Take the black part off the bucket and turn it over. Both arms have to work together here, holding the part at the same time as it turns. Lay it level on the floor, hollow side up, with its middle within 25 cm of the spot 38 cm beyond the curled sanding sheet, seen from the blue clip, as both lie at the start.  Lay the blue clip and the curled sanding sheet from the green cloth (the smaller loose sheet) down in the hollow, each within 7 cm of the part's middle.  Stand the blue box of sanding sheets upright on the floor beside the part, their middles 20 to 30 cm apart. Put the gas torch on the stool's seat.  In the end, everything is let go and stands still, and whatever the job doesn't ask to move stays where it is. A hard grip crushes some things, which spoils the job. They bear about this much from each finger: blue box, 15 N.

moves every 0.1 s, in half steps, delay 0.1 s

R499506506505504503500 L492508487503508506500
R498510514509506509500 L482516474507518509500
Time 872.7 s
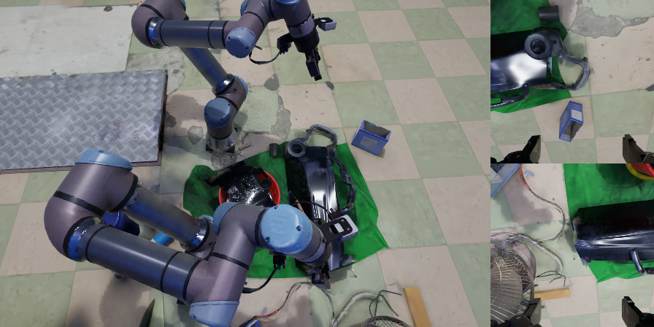C564 R552683275548588498508499600087 L564681432548588494508502600087

R496522527517512518500 L462530447515538518500
R494528539524518525500 L444540423520554525500
R491536550527524532500 L425548404525572531500
R488540558530528538500 L410550392529584532500
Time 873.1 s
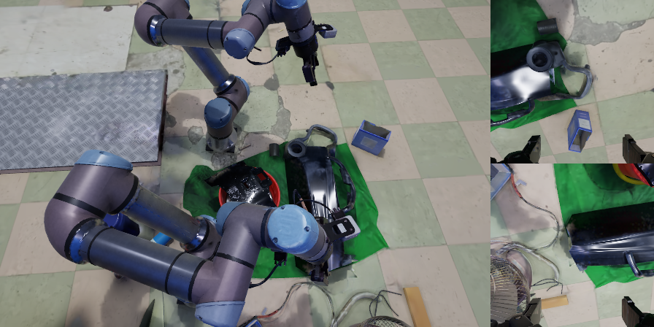C564 R552686278542591501512493599087 L560684426541591493521498598087

R487542563528532542500 L399550385529592532500
R485542563529534546500 L393548386531598530500
R485542563525534547500 L389542389528600526500
R485540563523534549500 L385538391526602525500
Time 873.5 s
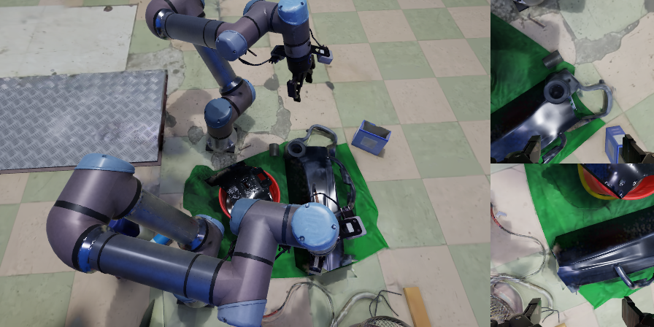C564 R551691285527596508526485595087 L549691413525596492555492583087

R485540561517534550500 L384534398523604521500
R483538561515534550500 L385530401523606519500
R482536559511534551500 L383528406520608515500
R482536559507534551500 L382526412518608514500
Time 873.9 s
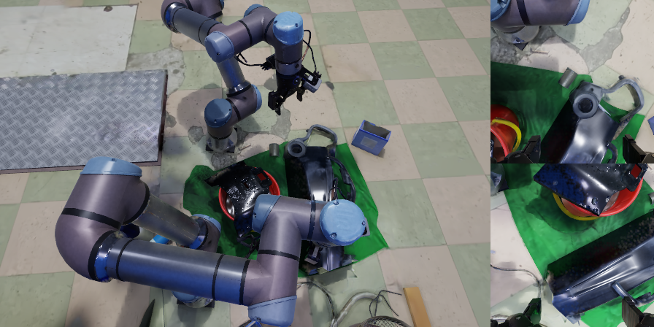C564 R549696292508599514543484589087 L535695400513599494586492551087

R484534557505534552500 L383524416516608510500
R484534557502532552500 L383522418514608510500
R484532557498532553500 L382518422511608508500
R484532557496532553500 L382516424509610507500
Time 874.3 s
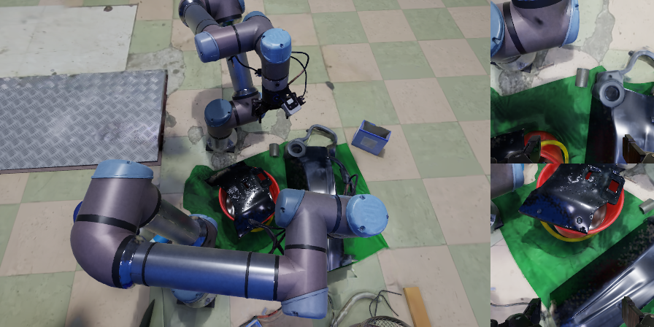C564 R547700299489598517557492582087 L521698389506600497600494508087

R484532559491530552500 L379514429507610505500
R484532559489530552500 L379512431507610503500
R484532559485528553500 L375508435505610503500
R485532561483528553500 L374506437503610504500
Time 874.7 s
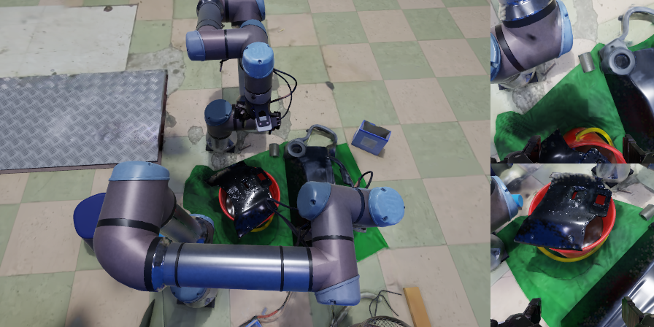C564 R545704306470594517567508573087 L507700380503600498593497463087

R485532561479526553460 L370502440500610502500
R485532563475524554460 L368500442498610502500
R485532565472522555460 L363496445496610503500
R483532567470522555490 L361494447494610503500
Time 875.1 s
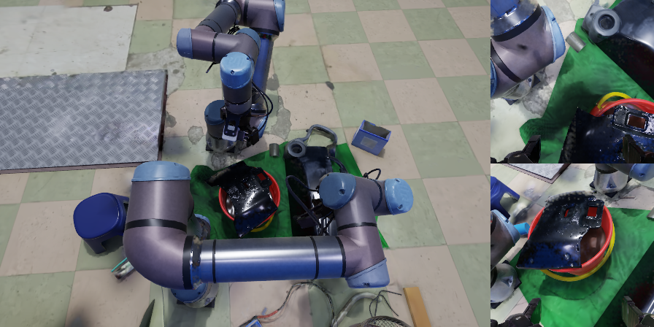C564 R543708314451586514571529564082 L492700372501600498567498426087

R482534569465520554460 L353488450492610501500
R482534571461518554464 L349484451492610501500
R479536576455516555478 L342478454490610499500
R479538578451514556479 L338472455488610500500
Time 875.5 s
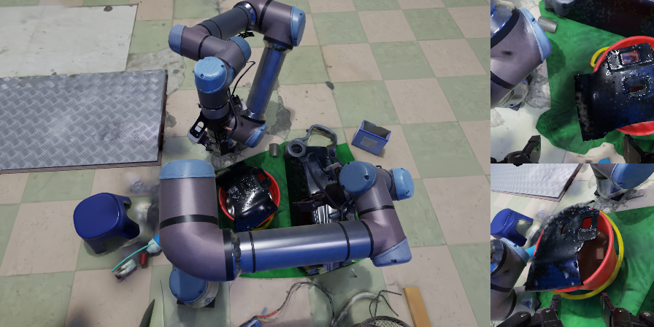C564 R541712322434575508566553552044 L475699366499600496527496404087

R476542584446510556485 L328466458486608500500
R472544589441508555500 L322460459484608500500
R467548596433504556500 L312452460482608501500
R462550602429502557500 L304446460480606499500
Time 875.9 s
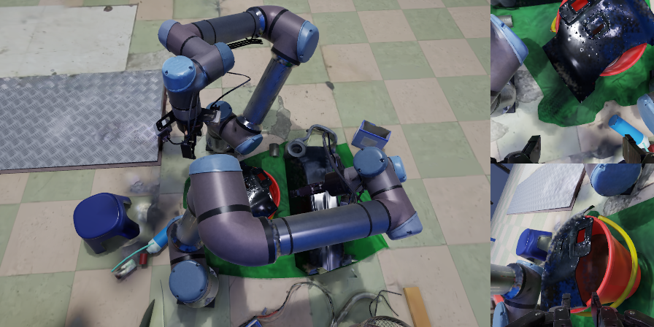C564 R538717331418558497553577535025 L455696361496600492482491402087

R462548598429498551500 L313444462478598499500
R459546597430494547500 L321442463477588497500
R465538580441494537500 L354452471481568497500
R471532565454492529500 L383460474486552498500
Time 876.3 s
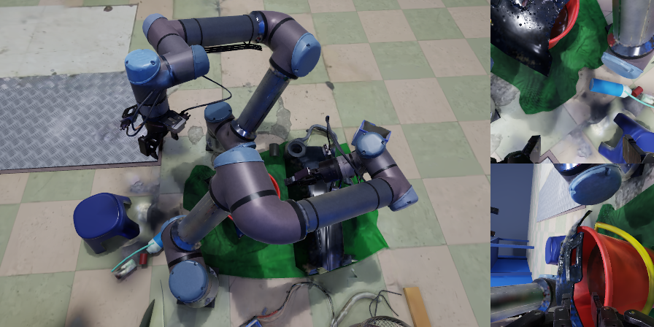C564 R533723343408535484534593510025 L433689356492599486444484419087

R480522543468494519500 L423472483490534497500
R488514526481496511500 L452482489494520499500
R494508513489498506500 L475490494496510501500
R497504507 L488494498
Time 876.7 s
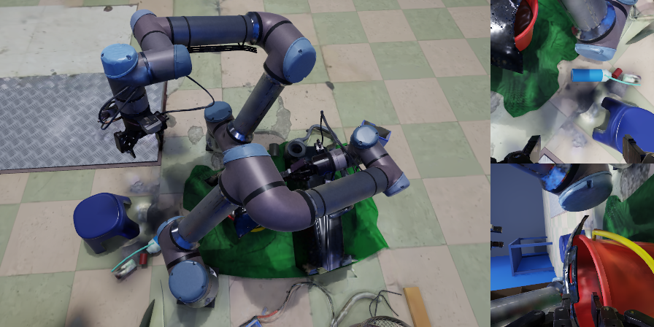C564 R530726349406524476525597496025 L422686353490598483431481430087

L494496499
L496496499
hold
hold
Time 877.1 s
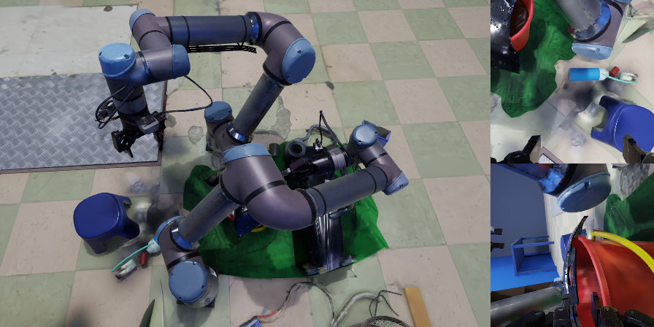C564 R530726350406522476524597494025 L421685353490598482430480432087

hold
hold
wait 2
R483502494 L501518510503506490460
R464504489 L501534518503510481460
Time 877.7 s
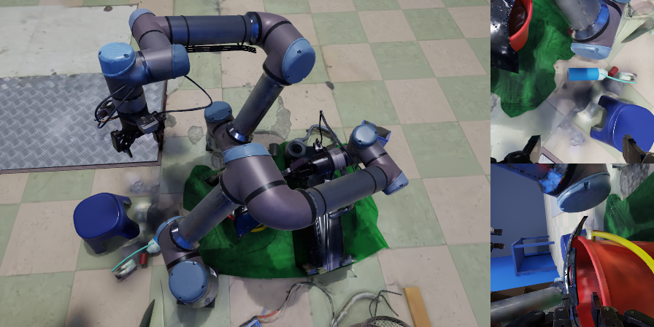C564 R530726350406522476524597494025 L421685353489598482430480432087

R439506483 L503564534507522463460
R420506477 L505590548508530446490
R422506479 L510604557508540430461
R433508481 L517610564507548420477
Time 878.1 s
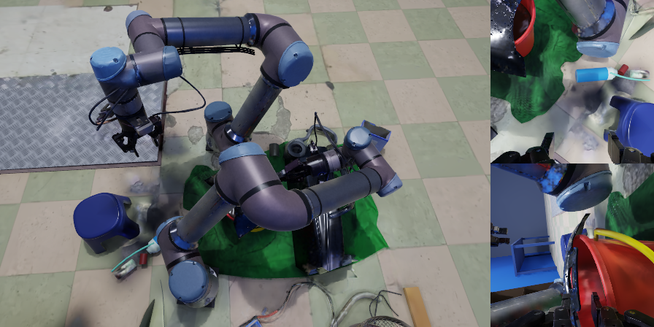C564 R524727348405522476524597494025 L421691356501599484423491437054

R452506487500500500474 L525602563504554413491
R468504490500500500474 L531592562501558411491
R481502495500500500474 L534576554497560409500
R490500497 L535562549493562410500
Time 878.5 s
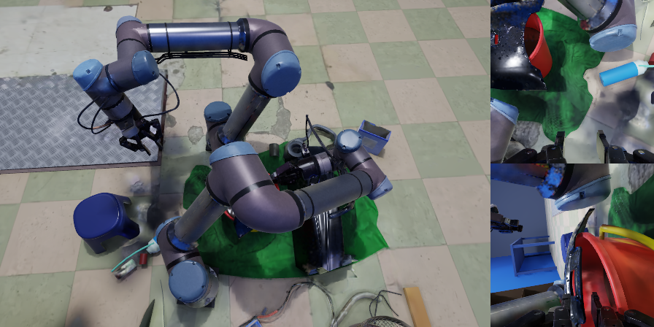C564 R518728346405522476524597494020 L423704364531594483413521454037

R494486499499500506485 L532546540489564411500
R498474498496500515490 L529534534487564413500
R498444498492500531490 L524518527485564413500
R500420500488500546490 L519508521483564413500
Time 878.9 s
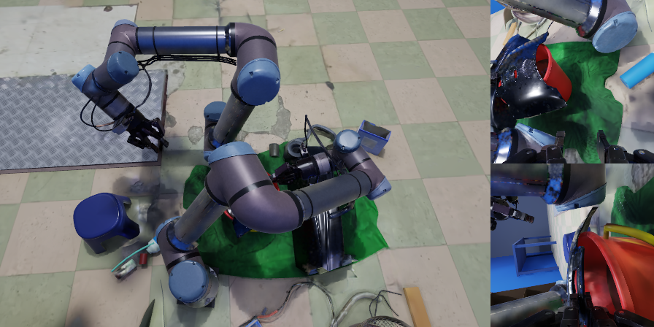C564 R517726346405519476522597494009 L427710370557576469418551476038

R508402501492500554492 L514498516479564414500
R514392500496500557493 L510490513478564414500
R536404501514502555495 L509486509478558414500
R555418500529506550500 L509484505478552416500
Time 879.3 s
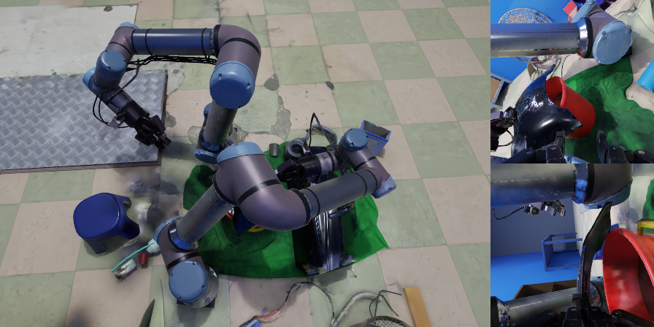C564 R517716346403499475502600491004 L429711372568550447436576490038

R566436498541508543500 L516488498481536424500
R572448498546510538496 L525492492482522430500
R564462497540508529496 L553500478487496435500
R552472497534506523496 L580506464489474437500
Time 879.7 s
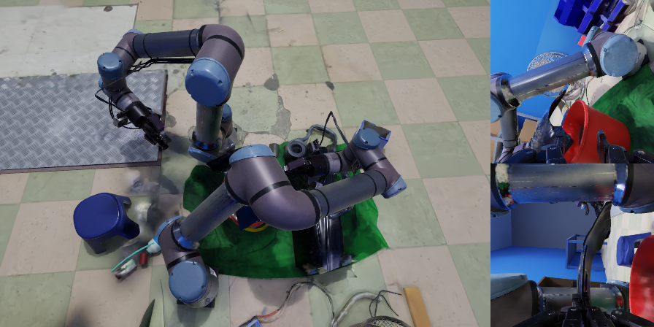C564 R524708346404484477483598505004 L431710372570523432462592492038

R536482497522504515496 L610508452491450441500
R522490499514502510496 L633508442496430444500
R514494498507502505496 L647504440498418446500
R508498499 L655500441502412447500
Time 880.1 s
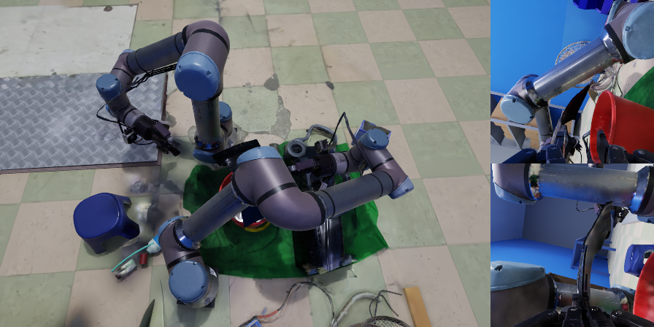C564 R529705346405480477476596516004 L442711367583501445488598484038

R504498499 L648496448505416451500
L637494456510424454500
L610492466509438464500
L585492476510452472500
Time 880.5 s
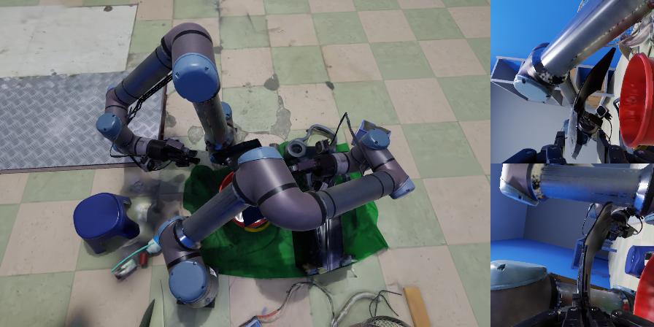C564 R529705346405479477475595517004 L459710360596483477514598486038

L556494484507468481500
L533496491505482489500
L518498495503490493500
L510498497
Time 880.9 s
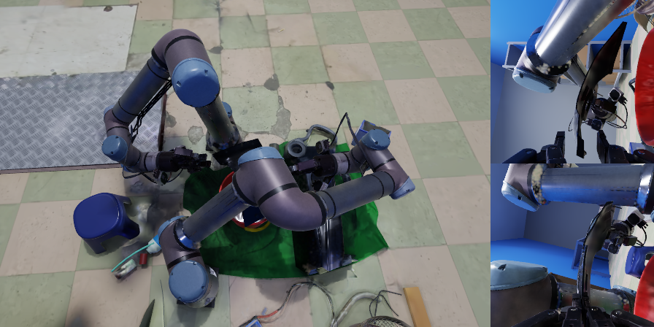C564 R530705346405479477475595517004 L468710358596475491525597492038

L504498499
hold
hold
hold
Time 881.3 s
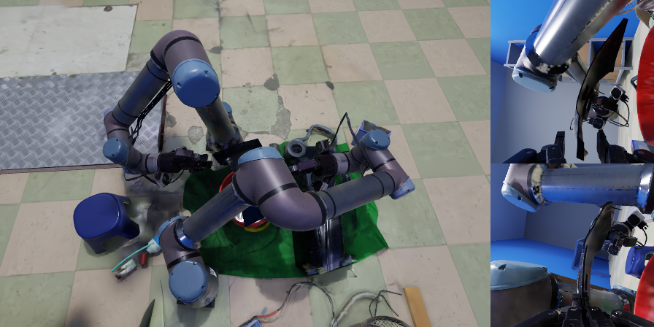C564 R530705346405479477475595517004 L468710357596474492526596493038

hold
L518496499498502500500
L538490499
L564484499496504501500
L585478500496506503500
L581480498
L572482498
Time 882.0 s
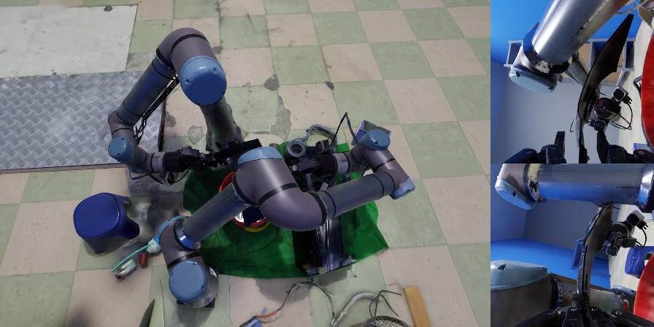C564 R530705346405479477475595517004 L475708357596474491526596492038

L550488499498502500462
L532492499500502500462
L518496499500500500462
L510498501
